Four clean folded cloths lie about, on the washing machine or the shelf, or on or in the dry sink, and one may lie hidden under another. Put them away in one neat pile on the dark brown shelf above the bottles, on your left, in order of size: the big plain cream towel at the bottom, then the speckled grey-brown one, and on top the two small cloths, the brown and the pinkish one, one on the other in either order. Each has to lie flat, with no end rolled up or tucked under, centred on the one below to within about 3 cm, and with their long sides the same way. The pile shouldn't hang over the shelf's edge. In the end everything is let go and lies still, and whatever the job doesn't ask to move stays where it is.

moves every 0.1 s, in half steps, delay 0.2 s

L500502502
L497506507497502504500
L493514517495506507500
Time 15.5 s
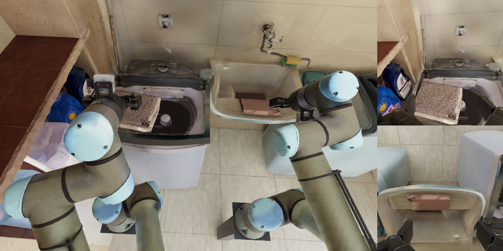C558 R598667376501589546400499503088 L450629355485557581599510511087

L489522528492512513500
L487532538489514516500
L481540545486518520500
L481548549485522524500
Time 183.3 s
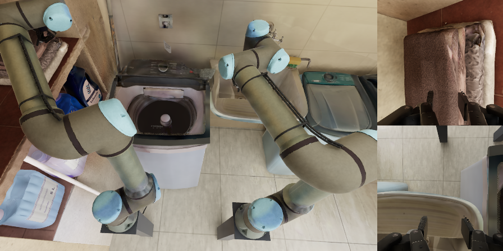C558 R571689416509600500400509503051 L350635426438579503578562495050

L521474498501500504500
L520476500501500506500
L525472499501500506500
L523470498501500506500
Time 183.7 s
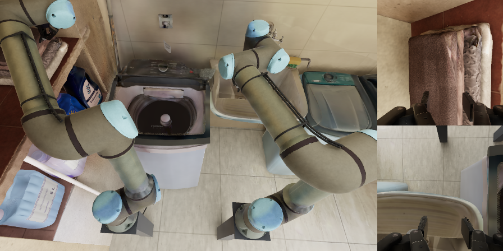C558 R571689416509600500400509503051 L353631426436577504577564495050

L519476497
L513484498
L507492497
L504494499
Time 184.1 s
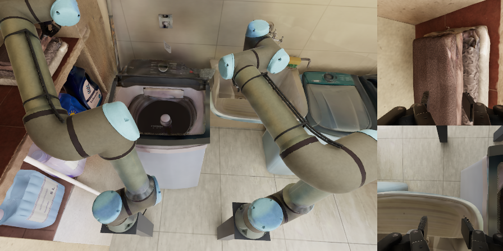C558 R571689416509600500400509503051 L356628426434575504575566495050

L502496498
L502496498
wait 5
L503500494500502500500
L510498478500510498500
L521496455499520494500
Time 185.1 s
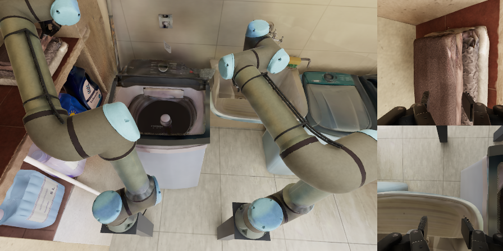C558 R571689416509600500400509503051 L357627425434575504574567495050

L531494431500530492500
L544498417501538492500
L558502407503546494500
L568510407504552499500
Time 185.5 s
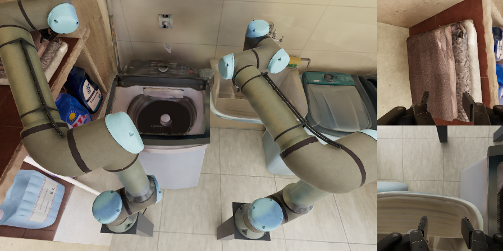C558 R571689416509600500400509503051 L361626417437577513576564485050

L574516410504554503500
L577520417504552509500
L575524429506548511500
L566526441506542513500
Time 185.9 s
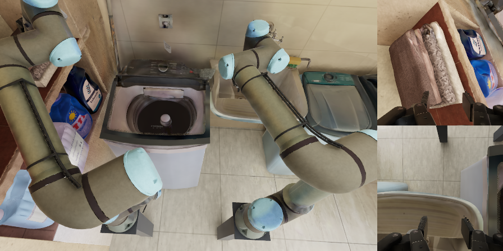C558 R571689416509600500400509503051 L374628401445577533567564463050

L553524457504534511500
L533516476502520509500
L514508490501510504500
hold
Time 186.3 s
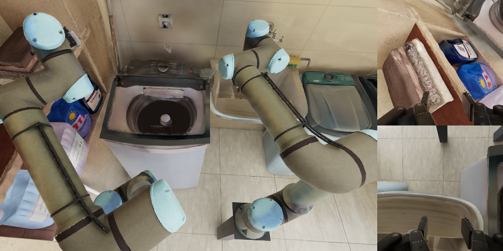C558 R571689416509600500400509503051 L386633390450571550550570450050

hold
hold
hold
hold
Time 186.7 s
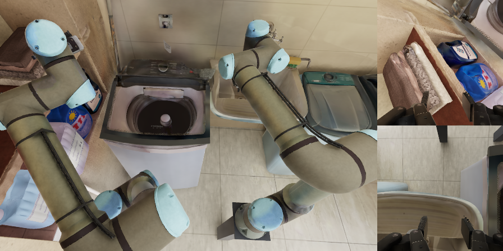C558 R571689416509600500400509503051 L386633390451571551549571449050

hold
hold
hold
hold
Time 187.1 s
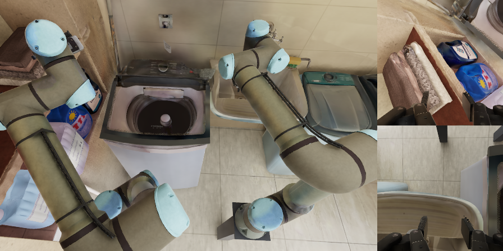C558 R571689416509600500400509503051 L386633390451571551549571449050

hold
hold
hold
hold
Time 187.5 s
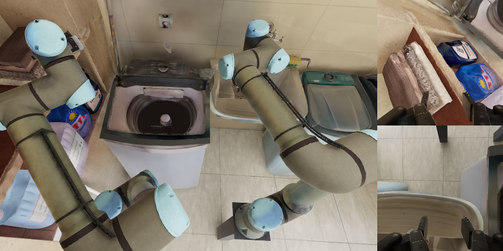C558 R571689416509600500400509503051 L386633390451571551549571449050

hold
hold
hold
hold
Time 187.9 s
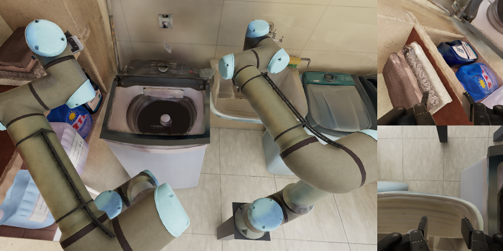C558 R571689416509600500400509503051 L386633390451571551549571449050

done
